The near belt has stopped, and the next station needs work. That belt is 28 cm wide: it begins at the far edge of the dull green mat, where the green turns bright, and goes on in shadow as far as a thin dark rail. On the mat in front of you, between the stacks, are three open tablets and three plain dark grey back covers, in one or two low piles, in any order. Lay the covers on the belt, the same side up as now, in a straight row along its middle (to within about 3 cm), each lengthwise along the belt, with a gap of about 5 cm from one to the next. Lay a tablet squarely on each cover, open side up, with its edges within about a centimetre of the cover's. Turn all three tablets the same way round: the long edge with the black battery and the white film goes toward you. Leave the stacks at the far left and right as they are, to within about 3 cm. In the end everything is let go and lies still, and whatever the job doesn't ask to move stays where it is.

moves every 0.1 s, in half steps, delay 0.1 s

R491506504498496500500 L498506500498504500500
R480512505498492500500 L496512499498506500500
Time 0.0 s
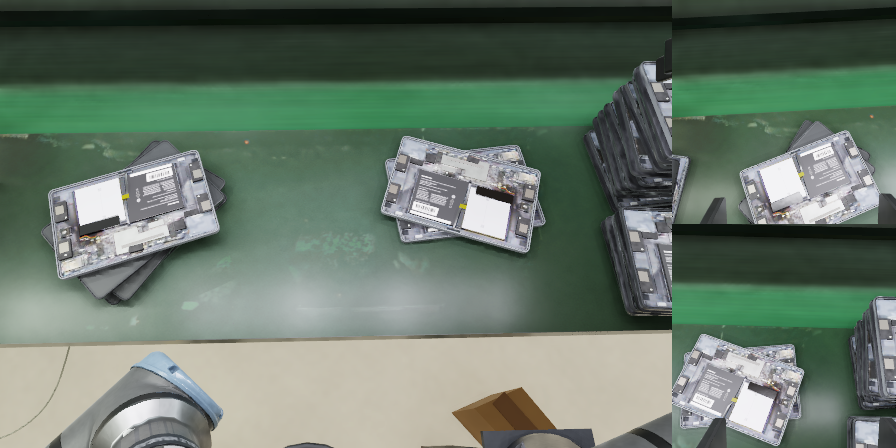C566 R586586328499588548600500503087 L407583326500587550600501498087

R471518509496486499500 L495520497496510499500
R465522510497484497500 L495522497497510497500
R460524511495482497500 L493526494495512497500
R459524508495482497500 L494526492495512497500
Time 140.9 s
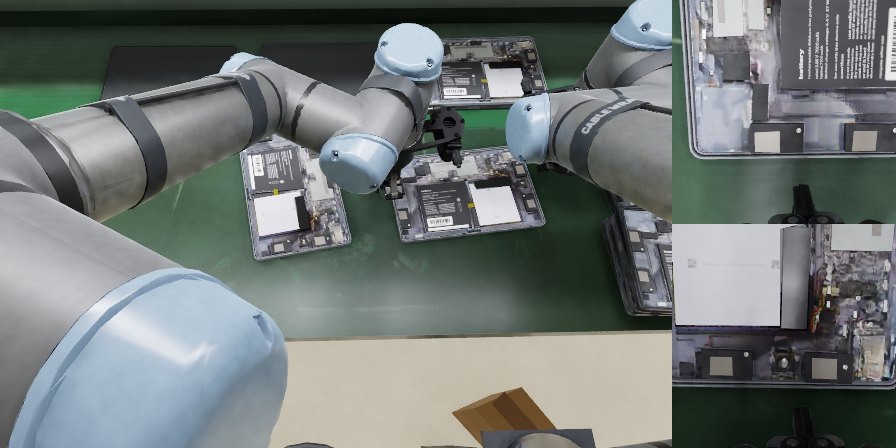C566 R593679356500600499487500599000 L521680347500600499513499401000

R500506494 L498502493
R500506494 L498502493
R501506494 L498502493
R501504494 L498504493
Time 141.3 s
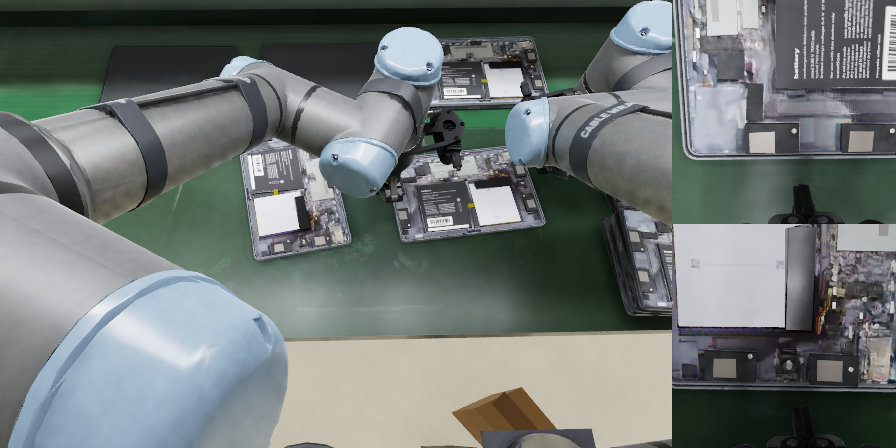C566 R593680355500600499487500599000 L521681346500600499513499401000

R501504494 L498504493
R501504494 L498504493
R501506496 L498504493
R501506496 L498502493
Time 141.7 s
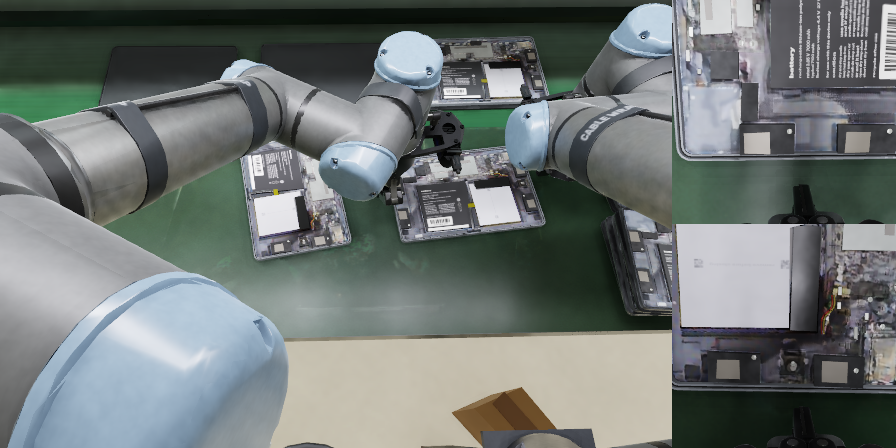C566 R593680355500600499487500599000 L521681345500600499513499401000

R501504496 L499500496
R500504498
hold
hold
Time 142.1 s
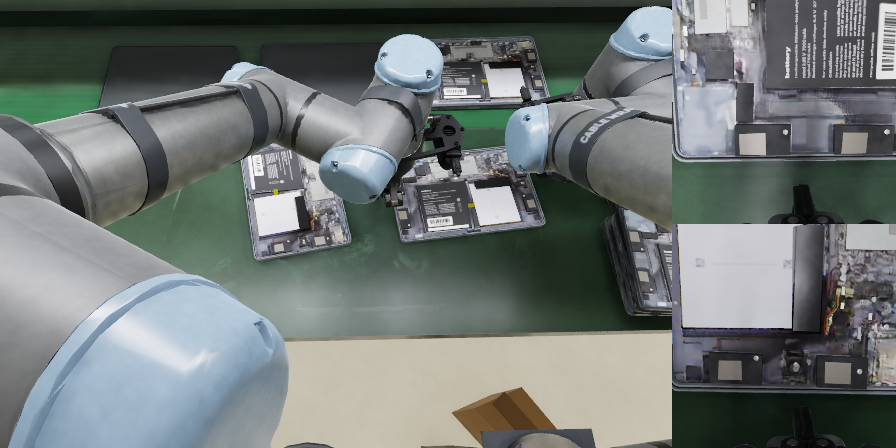C566 R593681354500600500487500599000 L521682345500600499513499401000

hold
R503510497 L500506500
R506516493 L504512499
R510522492 L506518500
R510522492500502500500 L509520498
R510522494 L507522498
R507520496 L504522499
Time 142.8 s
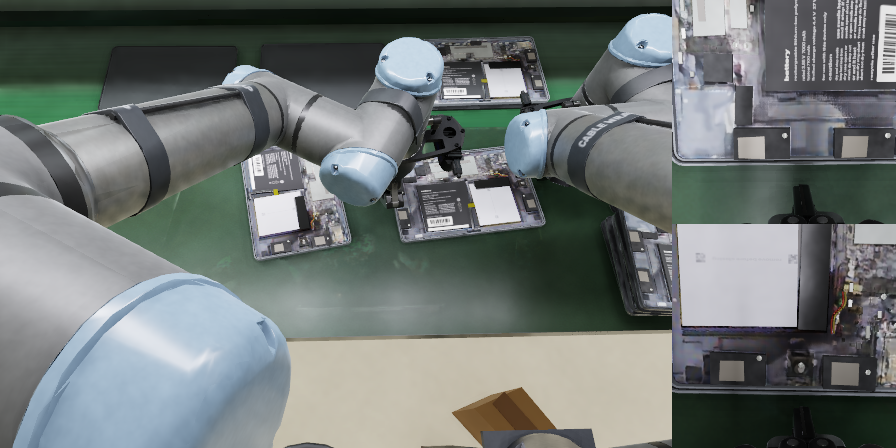C566 R594683354500600500487500599000 L522683344500600500513500401000

R503518497 L504522499
R500516498 L504520499
R498512500 L504516499
R496508499 L506512500
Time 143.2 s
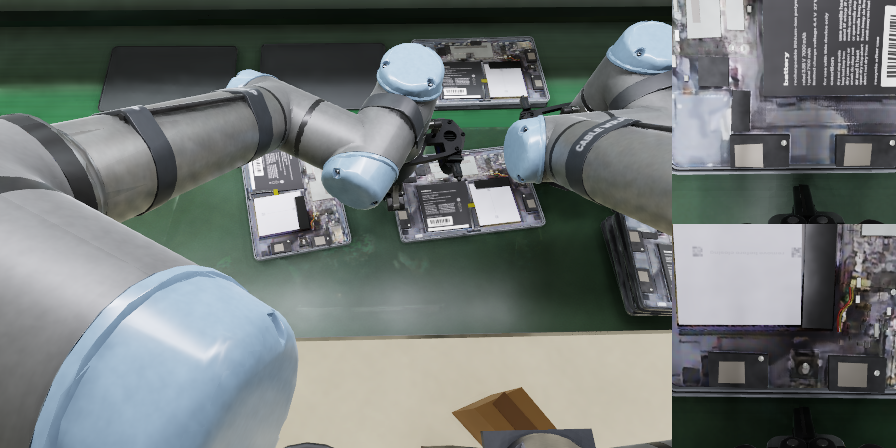C566 R594685353500600500488500599000 L523685344500600500513500401000

R494506499 L506510500
R494504499 L506508500
R492502498 L506506501
R494500499 L508504502
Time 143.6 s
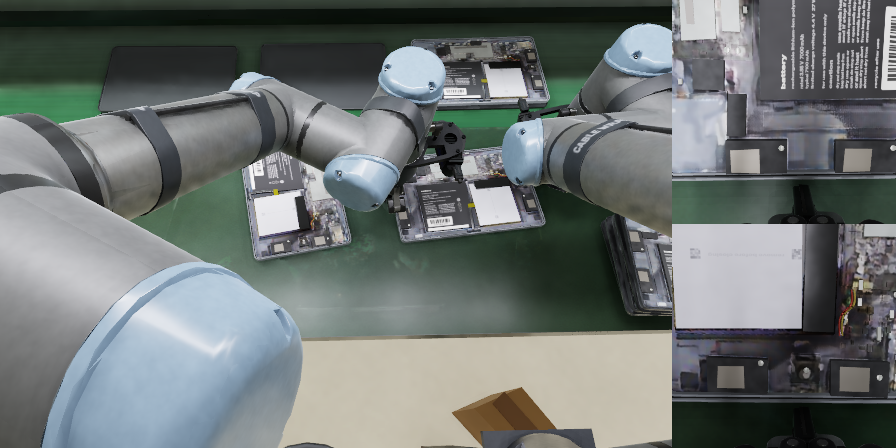C566 R594686353500600500488500599000 L523686344500600500513500401000

R492500500 L508502502
R492500500 L510502502
R494500500 L508502502
R496500501 L506500501
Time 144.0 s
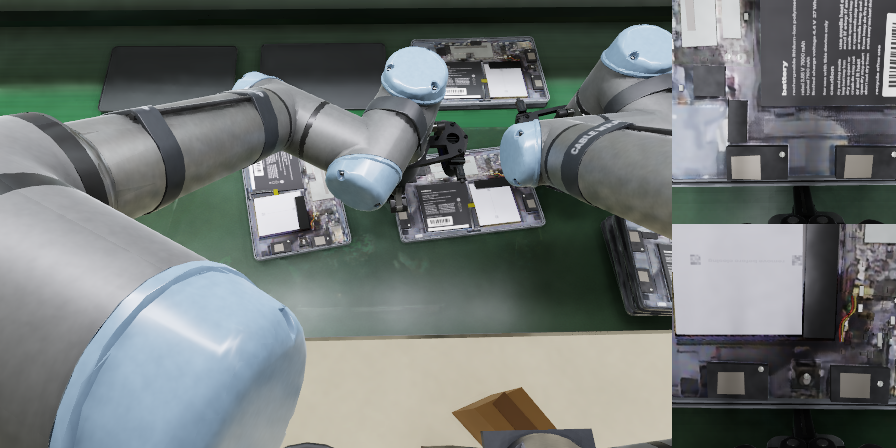C566 R593686353500600500488500599000 L524686344500600500513500401000

R496500501 L504500501
R496498501 L504500501
R496488501 L504488501
R496476501 L504476501
R496468501 L504466501
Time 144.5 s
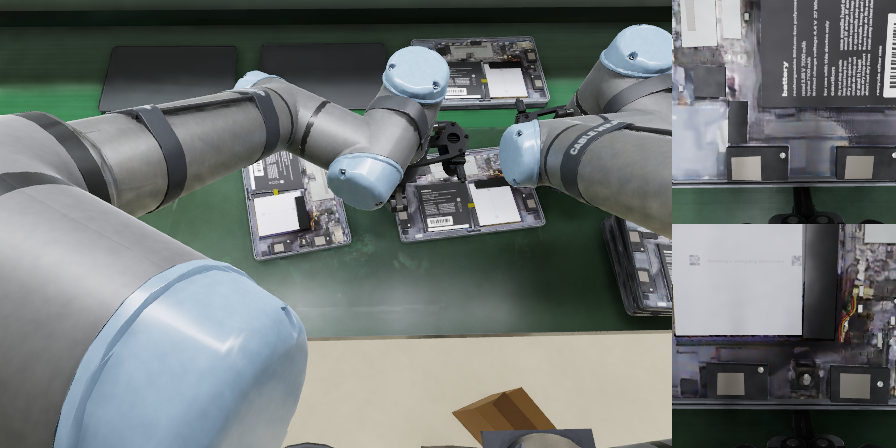C566 R593686353500600499488501599000 L524686344499600499513499401000

R495470503 L506468501
R495476503 L506474501
R496484501 L506484501
R496490501 L506490501
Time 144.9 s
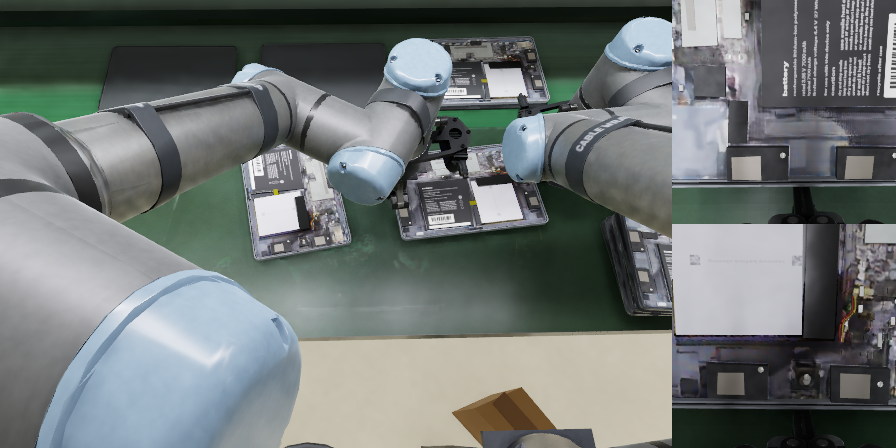C566 R593683353500600499488501599000 L524683344499600499513499401000

R495494503 L506492501
R495494503 L504494501
R495496503 L504494501
R495496503 L504494501
R495496503 L504496501
R495496503 L504496501
R495496503 L504496501
R495496503 L504496501
R495496503 L504496501
R495496503 L504496501
R495496503 L504496501
R490488508 L498488508502502499500
R484482515 L492480515
R479474519 L487472519
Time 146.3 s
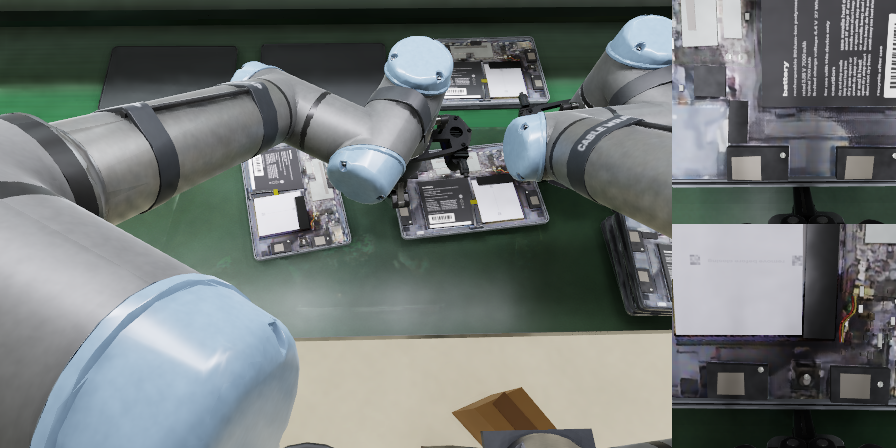C566 R593682353500600499488501599000 L524682345499600500513500401000

R473476526 L481474526
R468478529 L478476532
R465482532502502500500 L475482535
R465486534 L472486536500502498500
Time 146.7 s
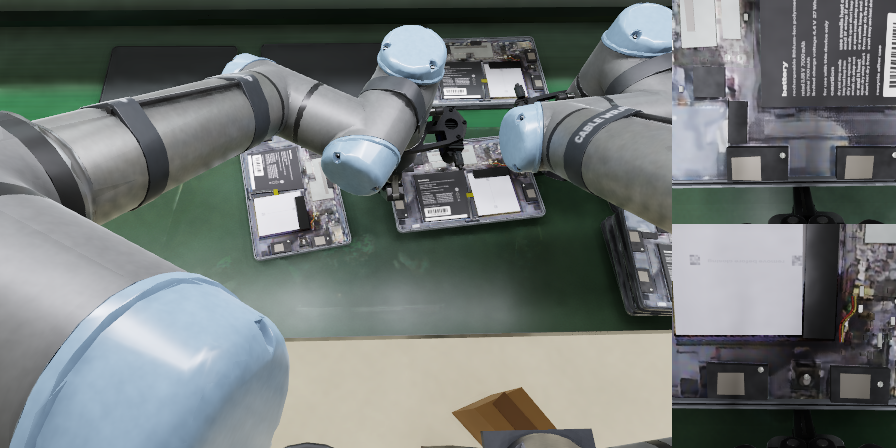C566 R591679355500600500488500599000 L521680347499600500512500401000

R463490534 L472488538
R463492534 L472488538
R463492534 L472488538
R463492534 L472490538500502498500
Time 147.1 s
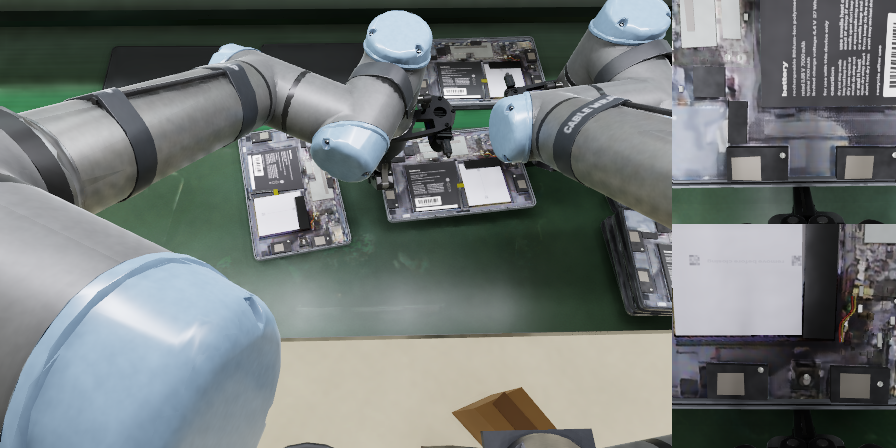C566 R587678359500600500489500599000 L517678351499600500512500401000

R463492534500502502500 L472490538
R462492536 L472492538
R462492536 L472494538500502500500
R462492536 L472494538
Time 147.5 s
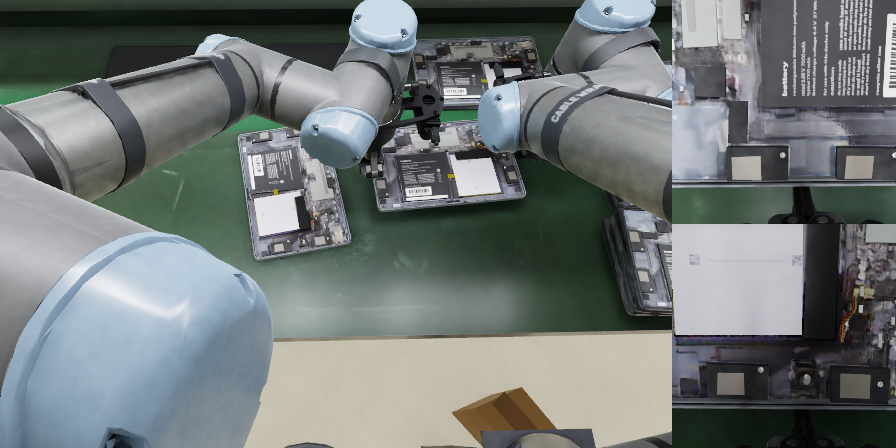C566 R583677364500600500490500599000 L513677356500600500511500401000

R462492536 L472494538
R460494535 L470496538500502500500
R460494535500502500500 L470496538
R460496535 L470498538
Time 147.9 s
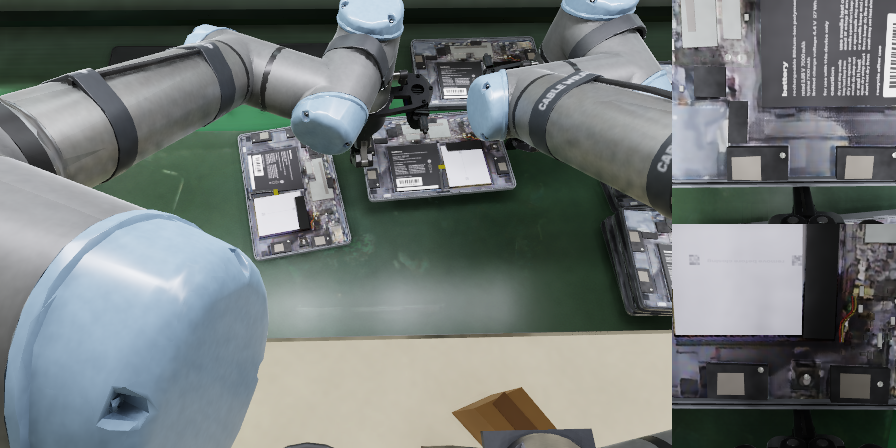C566 R579677368500600500490500600000 L509677361499600500510500401000

R460496535 L470498538500502498500
R462496536 L472500538
R462498536 L472500538499504498500
R462498536 L472500538
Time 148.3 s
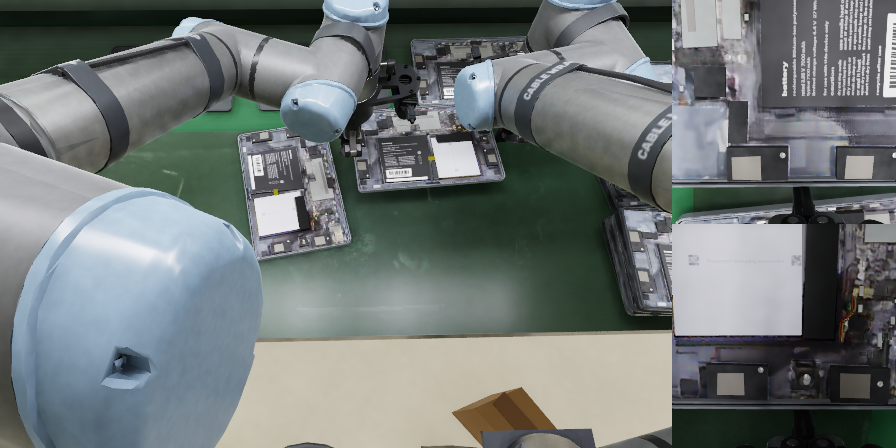C566 R575677372501600500491500600000 L505676365499600500510500400000

R463498534 L472500538
R463498534500502502500 L472500538
R460498535 L472500538
R460498535 L472500538
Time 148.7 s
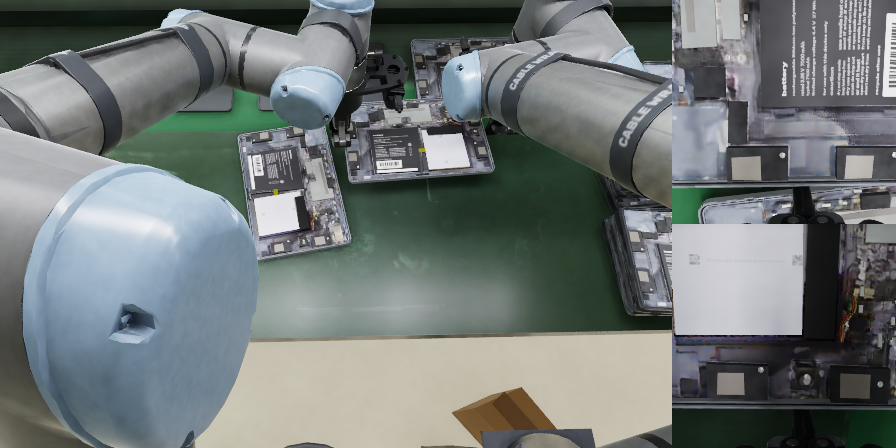C566 R571677376501600500491500600000 L501676370500600500509500400000

R460498535 L470502538
R460498535 L470502538
R461498533 L472502536500502500500
R461498533 L472500538
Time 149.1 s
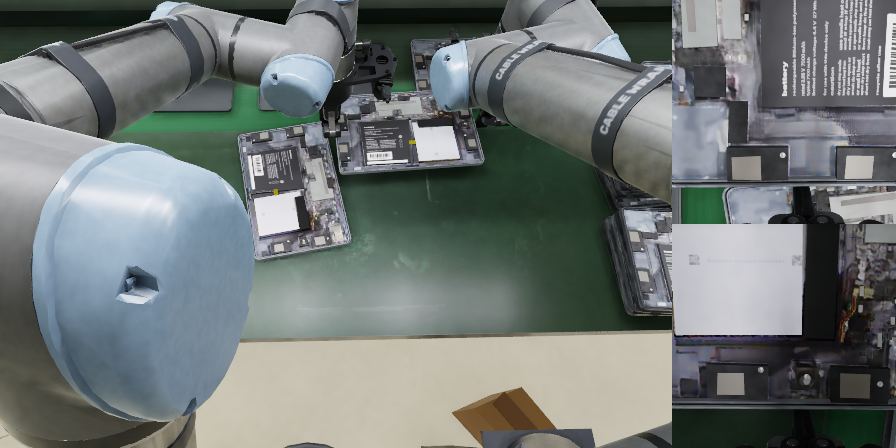C566 R567677380500600500492500600000 L497677374500600500508500400000

R460498535500502500500 L472500538
R460498535 L472500538
R460498535 L472500538
R460498535 L472500538500502498500
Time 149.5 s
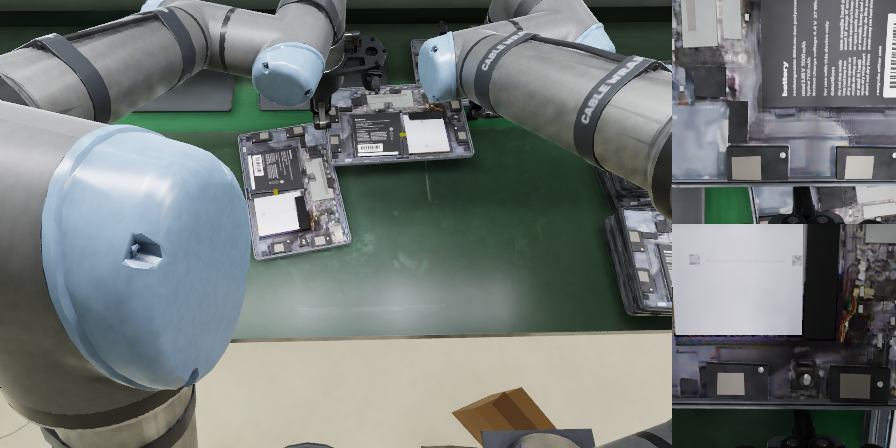C566 R564677383501600500493501600000 L494677378499600500508500400000

R460498535 L472500538
R460498535 L472500538
R460498535501502502500 L472502536500504498500
R460498535 L472502536
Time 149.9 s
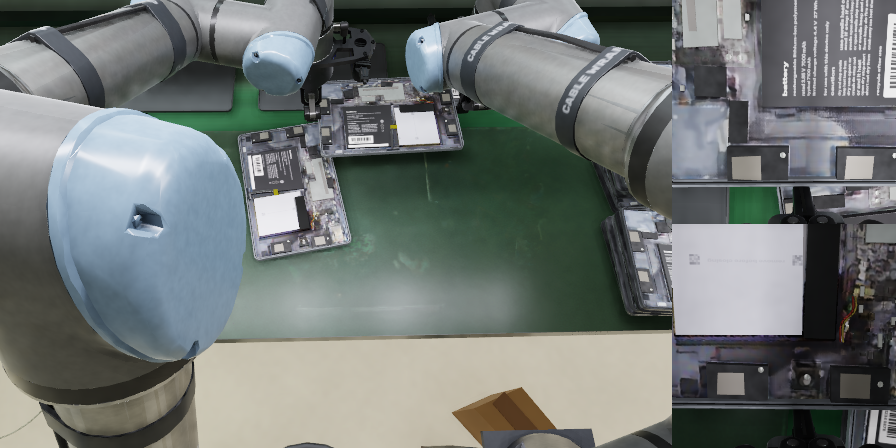C566 R559677388501600500493501600000 L490676383500600500507500400000

R460498535 L472502536
R458498535 L470502536
R459498533 L472502538
R459498533 L472500538
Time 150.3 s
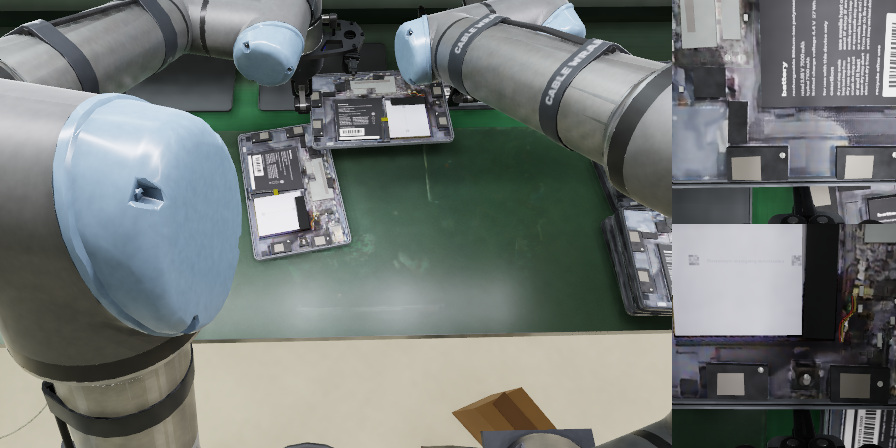C566 R555677392500600500494500600000 L486677387500600500506500400000

R459498533500502500500 L472500538
R460498535 L472500536
R460498535 L472502536500502500500
R460496535 L472502536
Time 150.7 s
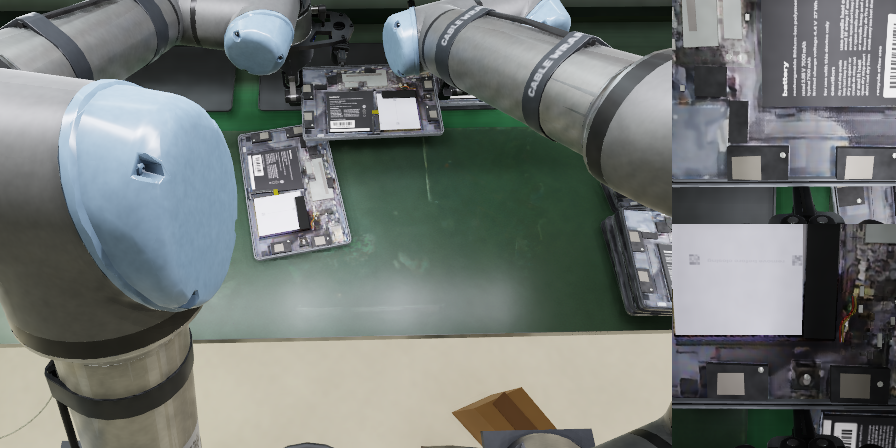C566 R552677396501600500495500600000 L482677392500600500506500400000

R460496535 L472502536
R458496535 L472502538
R458498535 L472502538499502498500
R458498535500502502500 L472502538
